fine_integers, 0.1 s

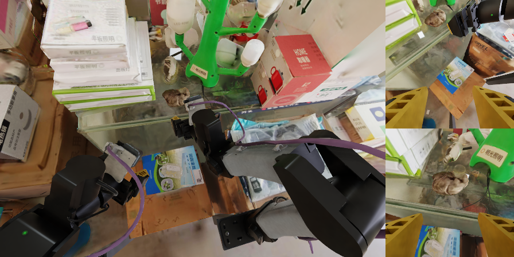R 375 -141 53, 85 11 -52, 15 -99 3, 76. L 226 50 115, 52 -52 -68, -71 -70 0, 61. Camera 95 -22 615, 37 -20 -91, -23 -97 12
37521,-14147,5296,-26849,-2191,-15169,7633,22616,5044,11480,24222,-10168,10629,6132

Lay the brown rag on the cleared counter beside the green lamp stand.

38125,-14019,7215,-26238,-1826,-15932,7600,22589,5042,11461,24225,-10177,10627,6164
